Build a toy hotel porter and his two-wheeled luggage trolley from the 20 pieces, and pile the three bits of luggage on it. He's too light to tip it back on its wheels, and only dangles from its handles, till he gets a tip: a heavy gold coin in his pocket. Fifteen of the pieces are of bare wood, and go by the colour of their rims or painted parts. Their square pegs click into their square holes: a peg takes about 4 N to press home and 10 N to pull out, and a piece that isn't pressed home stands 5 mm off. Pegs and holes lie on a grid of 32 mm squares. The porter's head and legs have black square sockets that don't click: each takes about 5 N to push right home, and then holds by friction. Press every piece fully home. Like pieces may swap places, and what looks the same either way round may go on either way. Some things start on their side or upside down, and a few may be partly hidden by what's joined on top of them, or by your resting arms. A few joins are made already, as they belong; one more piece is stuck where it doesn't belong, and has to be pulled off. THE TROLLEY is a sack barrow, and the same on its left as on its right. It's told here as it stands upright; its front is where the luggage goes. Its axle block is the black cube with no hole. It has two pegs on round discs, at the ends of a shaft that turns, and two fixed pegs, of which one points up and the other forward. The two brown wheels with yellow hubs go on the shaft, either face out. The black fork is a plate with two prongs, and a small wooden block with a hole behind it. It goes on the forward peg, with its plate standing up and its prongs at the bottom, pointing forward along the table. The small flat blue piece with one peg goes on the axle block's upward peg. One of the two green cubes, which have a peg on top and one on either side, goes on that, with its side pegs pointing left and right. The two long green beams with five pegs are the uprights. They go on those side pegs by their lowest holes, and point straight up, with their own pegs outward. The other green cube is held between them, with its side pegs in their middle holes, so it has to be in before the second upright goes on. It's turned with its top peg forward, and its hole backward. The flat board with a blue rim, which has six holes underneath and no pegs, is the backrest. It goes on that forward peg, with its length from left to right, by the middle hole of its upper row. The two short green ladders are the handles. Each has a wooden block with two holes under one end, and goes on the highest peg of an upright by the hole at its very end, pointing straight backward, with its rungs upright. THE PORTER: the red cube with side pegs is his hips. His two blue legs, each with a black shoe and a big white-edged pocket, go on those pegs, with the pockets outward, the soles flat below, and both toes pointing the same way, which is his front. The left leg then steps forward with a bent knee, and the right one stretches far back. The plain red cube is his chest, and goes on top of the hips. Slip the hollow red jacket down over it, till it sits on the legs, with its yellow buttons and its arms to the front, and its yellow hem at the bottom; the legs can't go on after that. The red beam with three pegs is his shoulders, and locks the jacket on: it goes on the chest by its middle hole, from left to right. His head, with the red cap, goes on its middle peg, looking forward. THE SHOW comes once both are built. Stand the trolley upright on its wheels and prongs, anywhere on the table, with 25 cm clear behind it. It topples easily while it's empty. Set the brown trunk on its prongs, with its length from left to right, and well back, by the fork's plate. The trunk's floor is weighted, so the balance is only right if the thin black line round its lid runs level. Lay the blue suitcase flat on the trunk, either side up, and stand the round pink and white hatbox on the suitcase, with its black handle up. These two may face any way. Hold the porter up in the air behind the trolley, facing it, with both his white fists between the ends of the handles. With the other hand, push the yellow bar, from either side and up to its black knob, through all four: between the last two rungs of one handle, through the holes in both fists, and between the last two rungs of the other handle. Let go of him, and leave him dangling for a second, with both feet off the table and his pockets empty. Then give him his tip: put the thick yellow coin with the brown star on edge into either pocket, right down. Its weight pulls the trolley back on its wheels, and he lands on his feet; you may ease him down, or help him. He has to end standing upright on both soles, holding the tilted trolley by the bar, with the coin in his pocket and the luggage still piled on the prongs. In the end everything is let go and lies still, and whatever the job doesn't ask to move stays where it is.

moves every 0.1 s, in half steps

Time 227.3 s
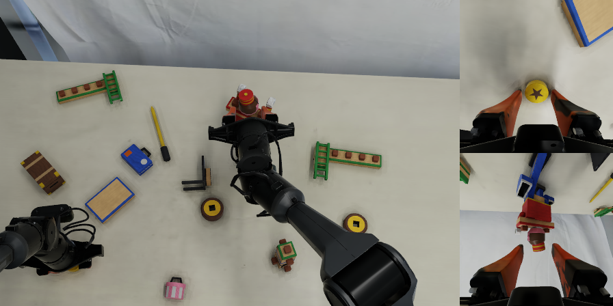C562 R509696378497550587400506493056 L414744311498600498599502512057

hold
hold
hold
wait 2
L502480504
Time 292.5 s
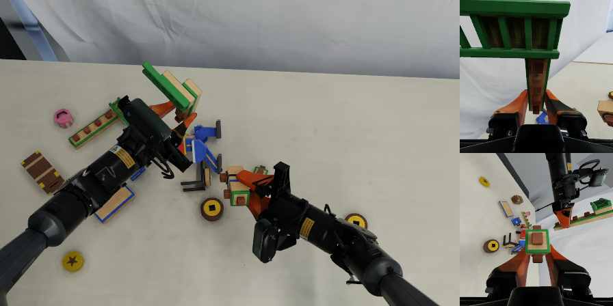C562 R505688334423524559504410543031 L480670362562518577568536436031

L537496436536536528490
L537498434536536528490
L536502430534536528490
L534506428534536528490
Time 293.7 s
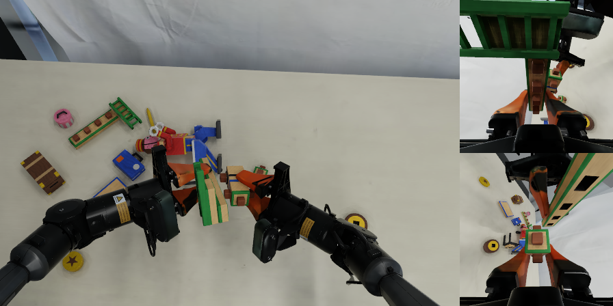C562 R505688334423524559504410543031 L491676329588520543507584446031

L510514453513522509490
L510512457512520507490
L508512462510518507490
L506510468508516506490
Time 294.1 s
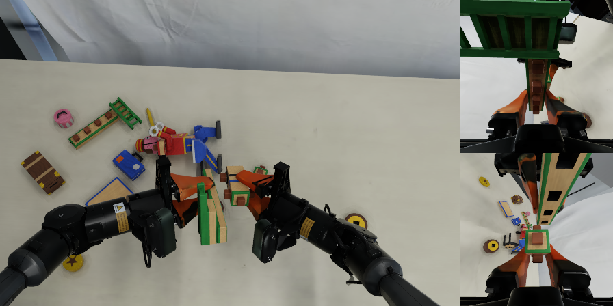C562 R505688334423524559504410543031 L491677324590522537498588452031

L507506476504512504490
L511506481502510502490
L515506483502510500490
L517506483502510500490
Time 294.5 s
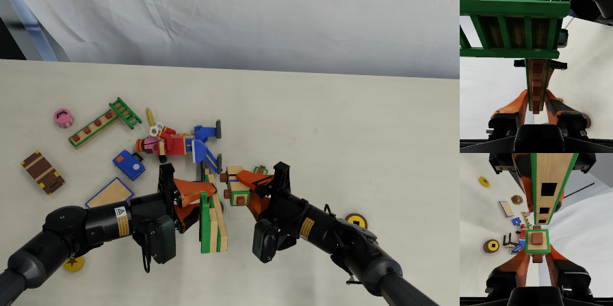C562 R505688334423524559504410543031 L492678321591523534495589455031

L519508485502508502490
L515508489500506500490
L510508495
L504508502
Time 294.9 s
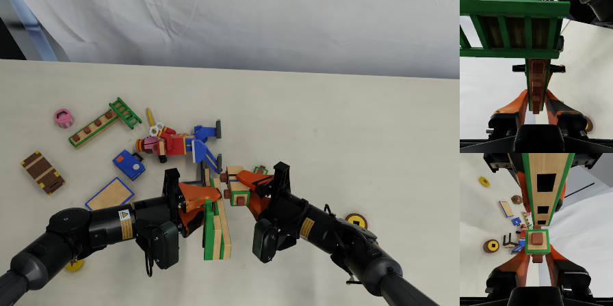C562 R505688334423524559504410543031 L494678319592522532493590457031

L504508502
L504510502
L504510500
L502506500
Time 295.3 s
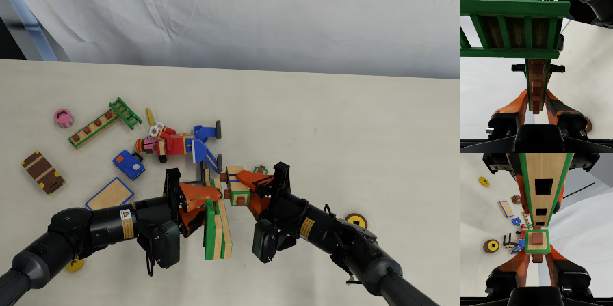C562 R505688334423524559504410543031 L494679319592523532493589456031

hold
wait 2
R498498504500500502490
R494496508500498504490
R494494508
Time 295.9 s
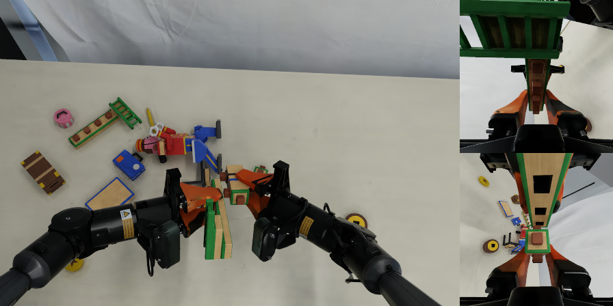C562 R504689335423524559504410543031 L495679319592523531493589456031

R492492504
R492492500
R492494498
R494494498
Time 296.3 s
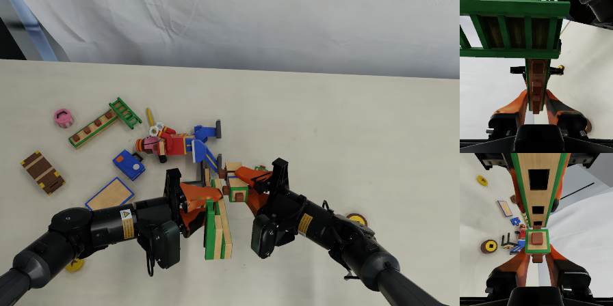C562 R504688336423524559505410543031 L495679319592523531493589455031

R496494498
R496494496
R496496496
R496496496
R498496498
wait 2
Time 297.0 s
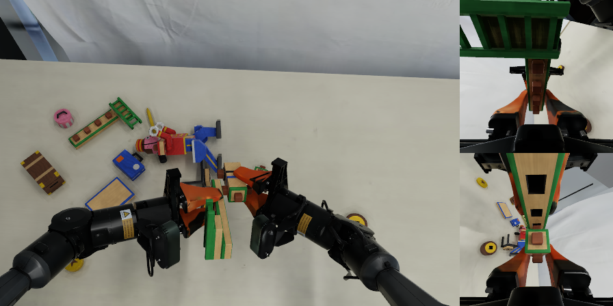C562 R503688335422523558506410543031 L495679319592523531493589455031

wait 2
R502498498
R502498496
R500498496
R500498496
R502498496
R502498496
R502498496
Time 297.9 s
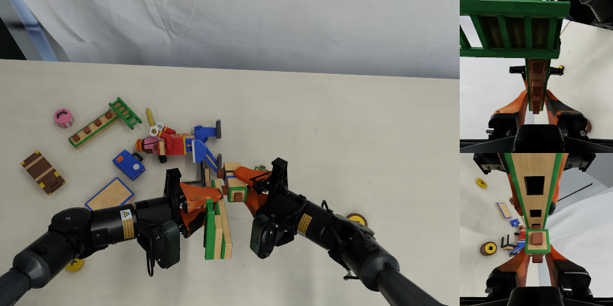C562 R503687335422522558506410543031 L495679319592523531493589455031

hold
hold
hold
R500504498
R500504498
R500504500
R500504500
R500504500
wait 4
R504506502500502500490
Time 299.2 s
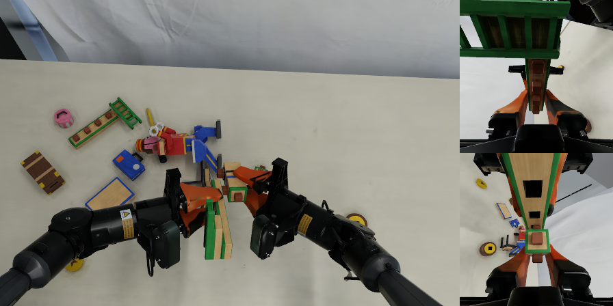C562 R503687335422522558506410542031 L495679319592523531493589455031

R506508502
R504508502
R500502502
hold
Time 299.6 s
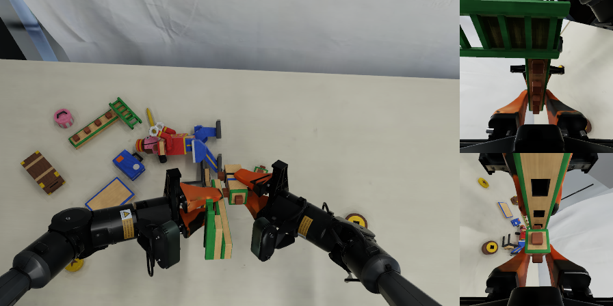C562 R504688334422523558505410542031 L495679319592523531493589455031

R500500504
R500500504
R500500504
hold
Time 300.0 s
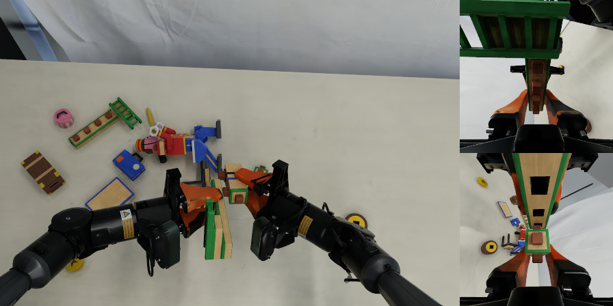C562 R504688335423523559506410542031 L495679319592523531493589455031

hold
hold
hold
hold
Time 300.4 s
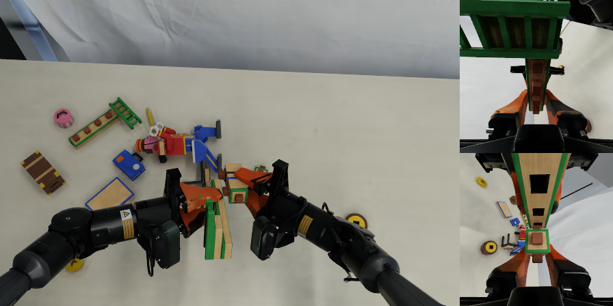C562 R504688335422522559506410542031 L495679319592523531493589455031

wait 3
R498498500
R498494500
R496494500
R496496502
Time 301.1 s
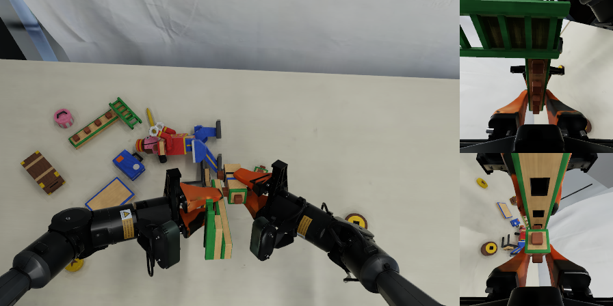C562 R503688335422522558506410542031 L495679319592523531493589455031

R496494502
R496494502
R494494502
R490494503
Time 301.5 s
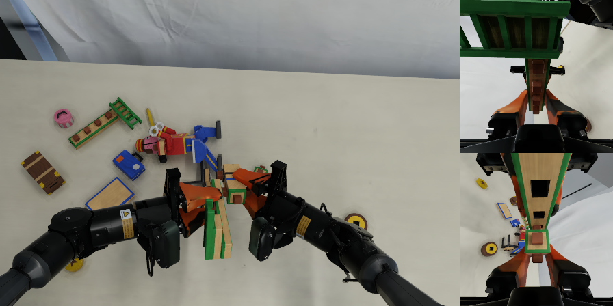C562 R503688335422522559507410543031 L494679319592523532494589455031

R492494502
R492492502
R494492500
R494492500
R494492500
R494492500
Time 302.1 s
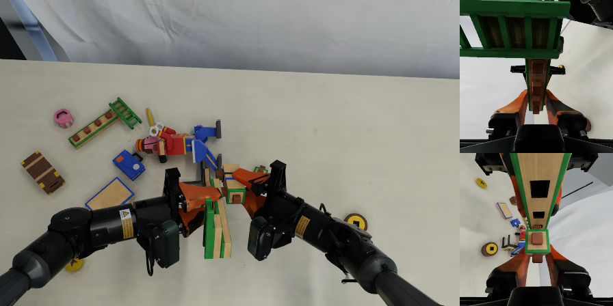C562 R503688335423523559507410543031 L494679320592523532494589455031

R494492500
R494492500
R496492500 L504498498
R496492500 L504498496
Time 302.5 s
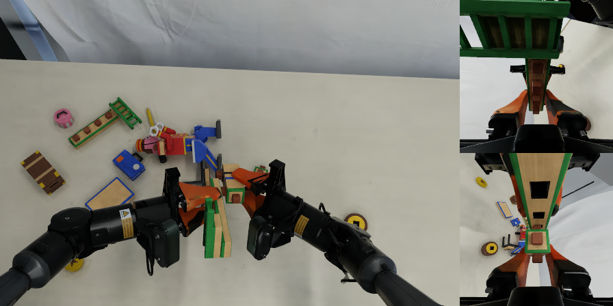C562 R503689335423524559506410543031 L494679320592523532493589455031

R496492498 L504498496
R496492498 L504498496
R502494500 L504498498
R508494502 L504498496
R514494501 L504498496
R516496503 L502498498
R516496503
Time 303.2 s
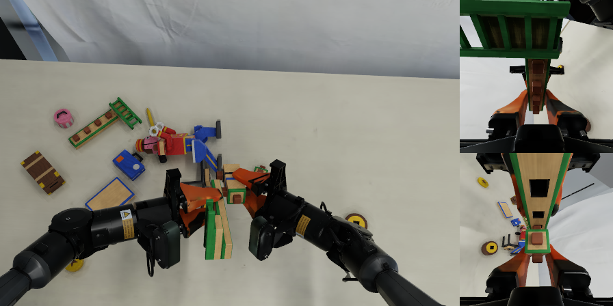C562 R503688335422523558505410543031 L495679319592523531493589455031

R512496501
R508498502 L498500504
R504498502 L496500506
R502498500 L496500506
R504498502 L498502506
R504498502 L498500506
R506498502 L498500504
R504498502 L498500504
R504498502 L498502504
R506498502 L498500504
R504498502 L498500504
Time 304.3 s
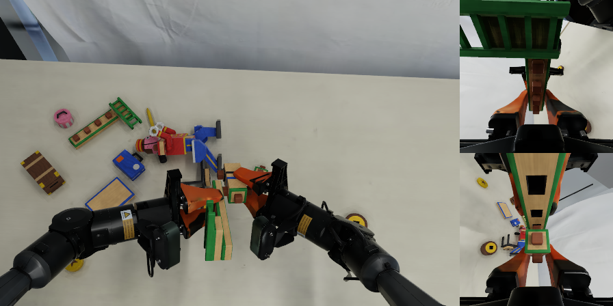C562 R503688335422523558505410542031 L495679319592522531493589455031

R504500502
R504502502
R504502502
R504502502
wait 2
R502502500
R504502502
R504502502
R504502502
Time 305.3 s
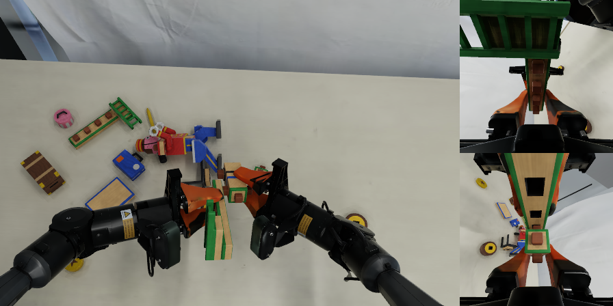C562 R503687335422522559506410542031 L495679319592522531493589455031

R500502500
R498502500
R494502498
R492502498
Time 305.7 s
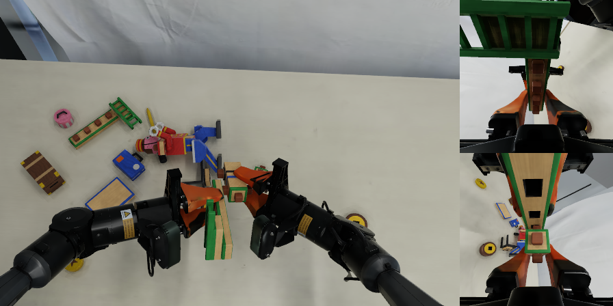C562 R503687335422522559507410542031 L495679319592523531493589455031

R494502500
R496504500
R496502500
R496502500
R496502500
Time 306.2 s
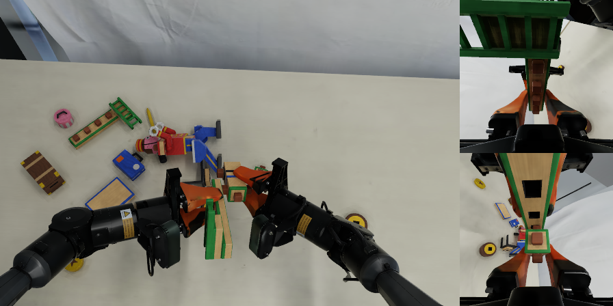C562 R503687335422522559508410543031 L495679319592523531493589455031

R498502498
R498502498
hold
hold
R504502500
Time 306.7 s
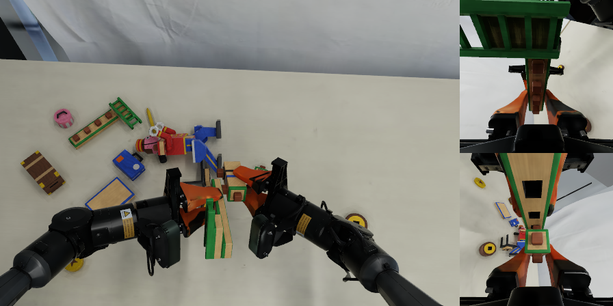C562 R503687335423522559507410543031 L495679320592523532493589455031

R510504499
R514504501
R516504501
R518506501
R516504501
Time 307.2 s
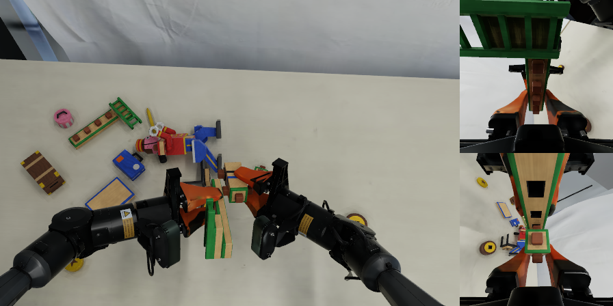C562 R504687335422522558505409541031 L495679320592523532493589455031

R512506499
R506506500
R504506500
R504506500
R506506500
R508506502
R508506502
R506506500
R504506500
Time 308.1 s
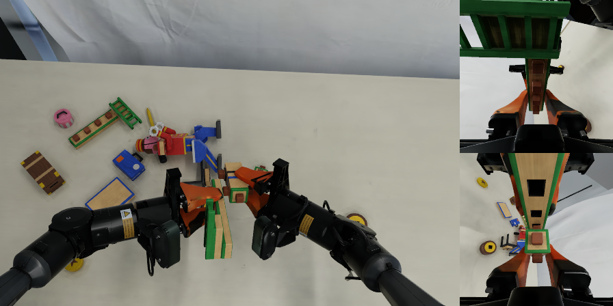C562 R504687335422522558505409542031 L495679319592523531493589455031

R504504500
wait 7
R498500502
R496502504
R496502504
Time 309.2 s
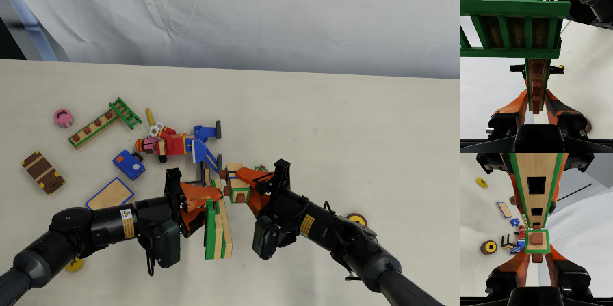C562 R504688335422522559506410543031 L495679319592523531493589455031

R496502504
R496500504
R494500502
R496498502
R496498502
R496496502
R496496502
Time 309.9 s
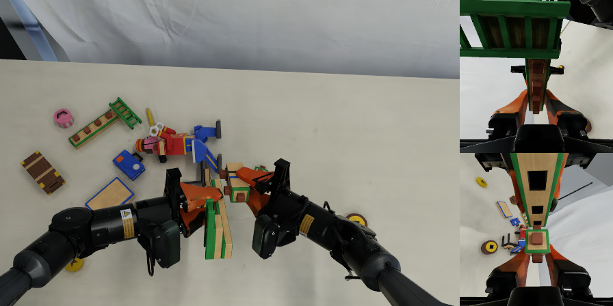C562 R504688336422523559507410543031 L495679319592523531493589455031

R496496500
hold
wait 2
R496500498
R494500496
